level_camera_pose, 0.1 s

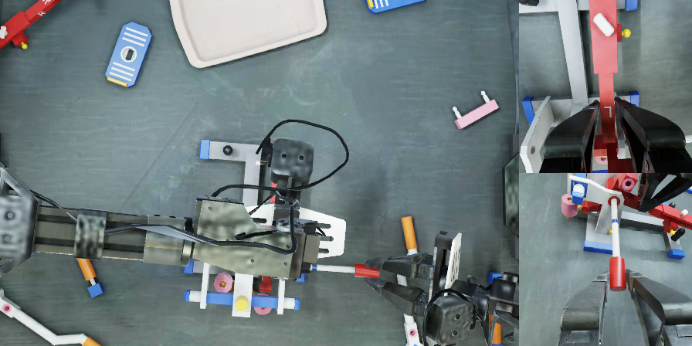R 167 784 -109, -87 47 16, 5 -24 97, 15. L 35 786 -49, 1 100 8, 100 0 -8, 14. Camera 871, 2 100 3, 100 -2 0
R542696223413547516505476597015 L509697238501600508600500492014

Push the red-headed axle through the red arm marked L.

R539696223413547515505477597000 L509697238500600508600500492000
